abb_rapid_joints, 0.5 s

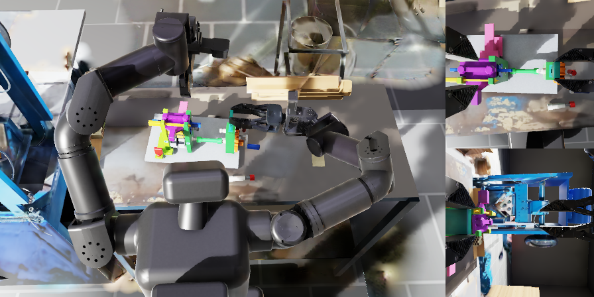R joints 70 -114 -42 -101 -90 -36 52, 447 -116 227, 11 99 0, 99 -11 0, 36. L joints -144 10 -114 -78 49 51 -90, 457 29 348, -1 1 -100, -99 12 1, 33. Camera -323 -65 1276, 52 -1 -85, -2 -100 0
T_ROB_R: MoveAbsJ [69.9,-113.9,-42.5,-101.4,-90.2,-35.6,51.9], vmax, fine, tool0;
T_ROB_R: g_MoveTo 35.5;
T_ROB_L: MoveAbsJ [-144.0,9.8,-114.3,-78.5,49.0,51.3,-90.2], vmax, fine, tool0;
T_ROB_L: g_MoveTo 32.9;

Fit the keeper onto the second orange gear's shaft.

T_ROB_R: MoveAbsJ [72.4,-115.1,-42.3,-99.9,-89.7,-38.0,51.7], vmax, fine, tool0;
T_ROB_R: g_MoveTo 21.4;
T_ROB_L: g_MoveTo 34.2;
